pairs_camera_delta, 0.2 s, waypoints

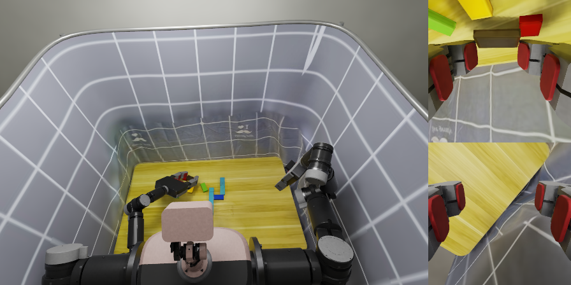R 354 176 1085, 2 37 93, 72 -65 24, 105. L -141 210 1366, 42 -12 90, -87 -33 36, 56. Camera 1226, -2 -64 -77

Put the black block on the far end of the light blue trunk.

R: position x=+0 y=+0 z=+0 rotation rx=+0.0 ry=-0.1 rz=+0.0 grip=+1 | L: position x=+57 y=-13 z=+8 rotation rx=-0.5 ry=-0.7 rz=-0.7 grip=-1
